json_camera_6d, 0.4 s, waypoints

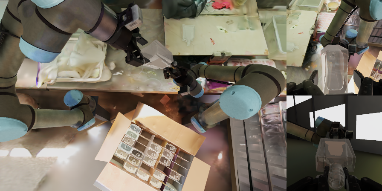R 106 -140 602, -66 -38 -65, 75 -24 -62, 28. L 7 -153 488, 57 12 81, 12 96 -23, 69. Camera 1063, 0 -30 -96
{"right": {"position": [0.106, -0.140, 0.602], "rotation": [-0.077, 0.895, -0.440, 0.746, -0.241, -0.621], "gripper": 0.028}, "left": {"position": [0.007, -0.153, 0.488], "rotation": [0.811, -0.231, -0.537, 0.120, 0.965, -0.233], "gripper": 0.069}}

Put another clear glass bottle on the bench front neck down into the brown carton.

{"right": {"position": [0.106, -0.140, 0.602], "rotation": [-0.075, 0.895, -0.440, 0.747, -0.242, -0.620], "gripper": 0.000}, "left": {"position": [0.036, -0.150, 0.520], "rotation": [0.811, -0.231, -0.538, 0.121, 0.965, -0.231], "gripper": 0.070}}
